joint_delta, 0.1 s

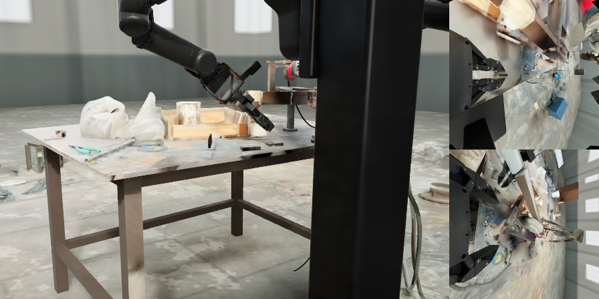R joints 61 -8 -46 -161 -29 42 30, 274 -320 243, 79 24 -56, 30 -95 1, 108. L joints 118 136 78 -110 40 19 -18, 301 -53 68, -5 -75 -66, -100 7 -1, 19. Camera -980 663 277, 90 -39 -19, -40 -92 0

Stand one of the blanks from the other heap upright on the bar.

L526498497543483434485500
